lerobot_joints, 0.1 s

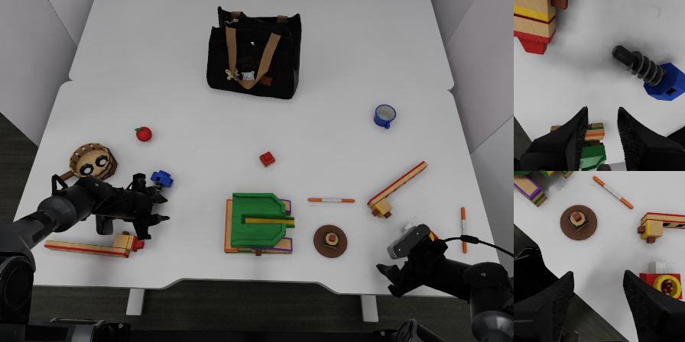R joints -36 57 -17 38 50 -99, 170 -291 104, 38 32 -87, 66 -75 2, 59. L joints -2 88 -37 -46 34 -62, 276 220 69, 23 -39 -89, 97 19 17, 35. Camera -3 -9 848, 44 1 -90, 3 -100 0
{"right_j1.pos": -36.3, "right_j2.pos": 56.6, "right_j3.pos": -17.2, "right_j4.pos": 38.3, "right_j5.pos": 49.9, "right_j6.pos": -98.9, "right_grip.pos": 59, "left_j1.pos": -1.7, "left_j2.pos": 88.0, "left_j3.pos": -36.6, "left_j4.pos": -46.2, "left_j5.pos": 33.6, "left_j6.pos": -62.5, "left_grip.pos": 35}

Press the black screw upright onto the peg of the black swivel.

{"right_j1.pos": -36.0, "right_j2.pos": 56.6, "right_j3.pos": -17.1, "right_j4.pos": 38.3, "right_j5.pos": 50.2, "right_j6.pos": -98.8, "right_grip.pos": 59, "left_j1.pos": 1.5, "left_j2.pos": 88.5, "left_j3.pos": -34.7, "left_j4.pos": -48.8, "left_j5.pos": 32.4, "left_j6.pos": -70.0, "left_grip.pos": 34}
